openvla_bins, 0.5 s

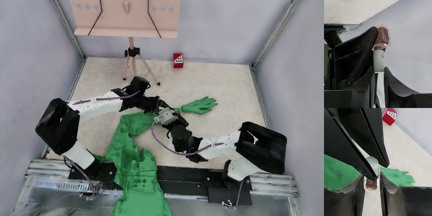R 62 27 830, -19 -76 62, 81 -48 -35, 21. L 36 13 795, 81 28 51, 27 -96 9, 14. Camera 860, 1 -52 -85

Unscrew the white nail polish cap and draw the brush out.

128 128 128 128 128 128 31 129 129 128 128 128 128 26
